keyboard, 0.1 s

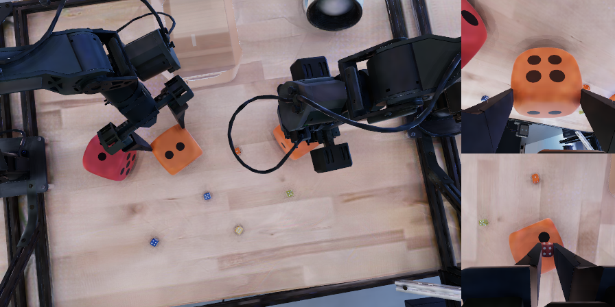R 127 578 105, -24 97 -5, -21 0 98, 13. L -134 611 88, 29 87 -39, 80 0 59, 69. Camera 703, -1 100 9, 100 1 0

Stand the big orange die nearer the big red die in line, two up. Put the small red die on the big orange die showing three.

R> x13 L> f4 x40
